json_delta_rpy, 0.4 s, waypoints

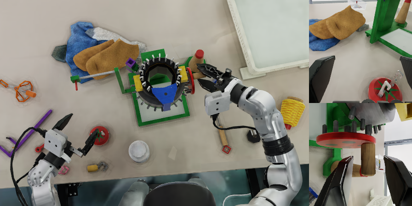R 369 -93 156, 60 69 -41, 49 9 86, 36. L 265 229 85, 81 -55 -20, -54 -84 9, 82. Camera 90 39 927, 26 -1 -96, -4 -100 0

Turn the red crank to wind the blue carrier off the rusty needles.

{"right": {"position": {"x": 0.4, "y": 1.0, "z": -0.7}, "rotation": {"roll": -0.4, "pitch": 0.1, "yaw": 0.0}, "grip": 0.38}}
